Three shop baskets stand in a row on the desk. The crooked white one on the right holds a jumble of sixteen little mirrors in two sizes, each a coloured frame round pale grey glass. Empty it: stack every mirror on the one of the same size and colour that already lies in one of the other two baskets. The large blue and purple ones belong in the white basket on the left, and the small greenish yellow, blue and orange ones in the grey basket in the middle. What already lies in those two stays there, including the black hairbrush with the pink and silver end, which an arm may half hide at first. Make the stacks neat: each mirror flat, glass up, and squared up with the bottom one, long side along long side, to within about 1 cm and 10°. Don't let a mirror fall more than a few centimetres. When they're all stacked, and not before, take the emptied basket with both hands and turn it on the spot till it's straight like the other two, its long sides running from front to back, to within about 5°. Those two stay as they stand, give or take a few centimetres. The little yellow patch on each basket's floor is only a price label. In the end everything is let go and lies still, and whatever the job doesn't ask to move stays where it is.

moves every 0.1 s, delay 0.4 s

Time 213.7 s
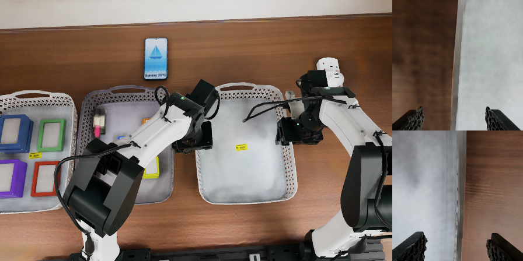C569 R563715323487599499599513507047 L500715320513599502599486504048

R503467503511500501500 L497462502507500495500
R505461502512500501500 L496453501509500494500
R507459499512500501517 L494450500509500494517
R507458497513500501517 L493452498509500494517
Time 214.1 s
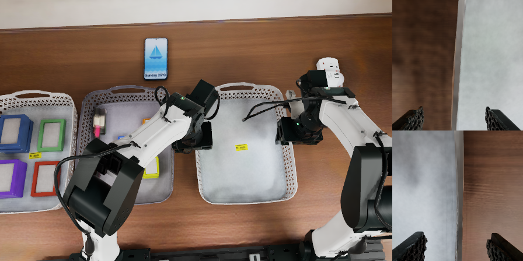C569 R563714323487599500599513505047 L500714320514599502599486504048

R508461498511500501523 L492457499509499494523
R508465497507499501516 L491460500509499494516
R506476499502499501515 L491474499505499496515
R505481505501498501509 L492485499502499498508
